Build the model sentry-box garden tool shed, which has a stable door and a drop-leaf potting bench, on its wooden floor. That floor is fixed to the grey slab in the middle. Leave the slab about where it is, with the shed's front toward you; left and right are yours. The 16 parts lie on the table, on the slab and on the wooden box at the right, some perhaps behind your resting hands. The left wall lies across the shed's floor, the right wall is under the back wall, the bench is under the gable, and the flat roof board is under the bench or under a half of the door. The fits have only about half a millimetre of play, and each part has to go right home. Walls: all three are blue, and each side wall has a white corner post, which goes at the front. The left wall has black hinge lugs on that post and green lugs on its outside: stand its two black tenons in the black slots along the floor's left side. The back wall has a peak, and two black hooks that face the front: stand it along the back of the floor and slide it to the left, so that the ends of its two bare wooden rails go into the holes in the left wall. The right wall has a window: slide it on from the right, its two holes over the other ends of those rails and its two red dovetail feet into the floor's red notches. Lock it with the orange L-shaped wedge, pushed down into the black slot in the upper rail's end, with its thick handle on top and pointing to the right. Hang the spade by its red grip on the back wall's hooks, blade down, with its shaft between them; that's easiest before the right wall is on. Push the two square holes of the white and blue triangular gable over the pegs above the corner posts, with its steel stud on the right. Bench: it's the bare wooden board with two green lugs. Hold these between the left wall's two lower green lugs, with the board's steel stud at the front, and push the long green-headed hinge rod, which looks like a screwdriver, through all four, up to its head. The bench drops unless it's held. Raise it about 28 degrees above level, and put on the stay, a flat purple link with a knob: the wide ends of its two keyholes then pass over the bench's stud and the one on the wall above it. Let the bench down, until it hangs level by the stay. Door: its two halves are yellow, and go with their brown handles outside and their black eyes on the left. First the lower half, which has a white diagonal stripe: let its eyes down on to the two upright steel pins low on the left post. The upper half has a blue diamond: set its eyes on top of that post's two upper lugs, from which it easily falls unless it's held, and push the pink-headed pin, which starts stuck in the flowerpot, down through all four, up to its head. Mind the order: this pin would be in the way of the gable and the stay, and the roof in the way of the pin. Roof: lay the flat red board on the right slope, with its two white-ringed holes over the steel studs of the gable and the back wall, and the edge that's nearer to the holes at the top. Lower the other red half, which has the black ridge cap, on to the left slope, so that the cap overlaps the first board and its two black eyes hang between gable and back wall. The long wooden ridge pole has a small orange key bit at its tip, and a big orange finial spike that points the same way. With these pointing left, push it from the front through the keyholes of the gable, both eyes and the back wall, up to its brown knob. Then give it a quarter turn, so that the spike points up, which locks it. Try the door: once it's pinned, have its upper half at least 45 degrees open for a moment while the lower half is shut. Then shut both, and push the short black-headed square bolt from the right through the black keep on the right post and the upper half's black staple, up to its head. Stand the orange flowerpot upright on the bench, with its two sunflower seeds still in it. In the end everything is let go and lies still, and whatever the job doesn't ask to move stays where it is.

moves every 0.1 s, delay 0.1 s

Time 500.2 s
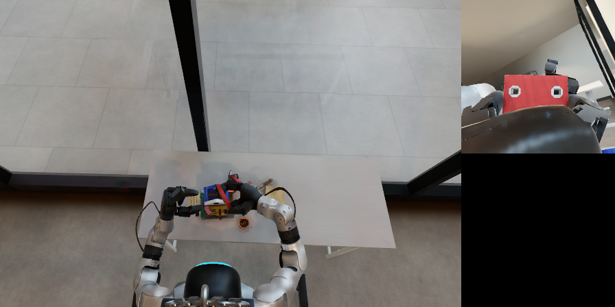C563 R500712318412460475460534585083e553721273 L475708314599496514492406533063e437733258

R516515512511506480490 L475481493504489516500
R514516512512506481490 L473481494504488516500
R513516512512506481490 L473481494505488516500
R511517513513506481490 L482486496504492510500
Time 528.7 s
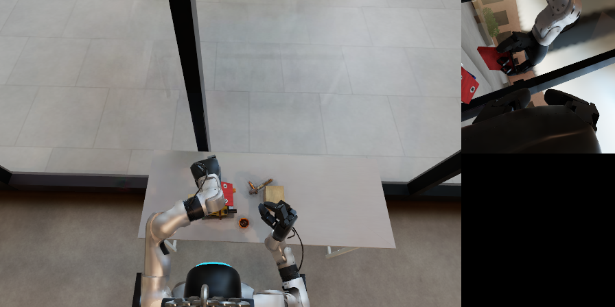C563 R529706310427471562538407501019e554735245 L489712333521598500496500600083e462675288

L490510504502499526490
L490512503502498526490
L490513502502498526490
L491512502503498520490
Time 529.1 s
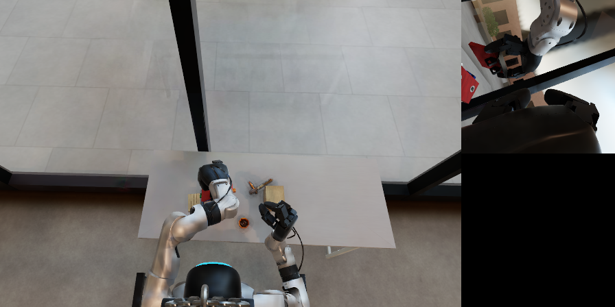C563 R529706310427471562538407501019e554735244 L490719331492600497499503600083e472676286

L490508503504498514490
L490506503505497509490
L492505502504498508490
L493501504505498506490e508501497
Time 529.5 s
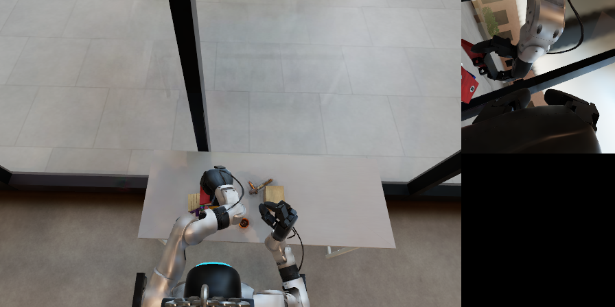C563 R529706310427471562538407501019e554735244 L490724329478598496500504600083e477680285

L493499505505498505490e507500497
L493502504504497502490
L493502505504497502490
L494502505504497502490
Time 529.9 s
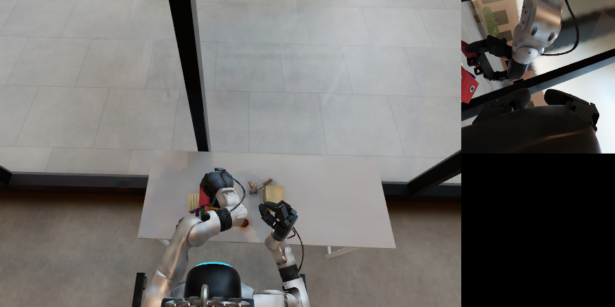C563 R529706310427471562538407501019e554735244 L489726329475597497500503600083e479681285

L495501505504498502490
L494498505504498502490
L495496505504498502490
L494495505504498502490
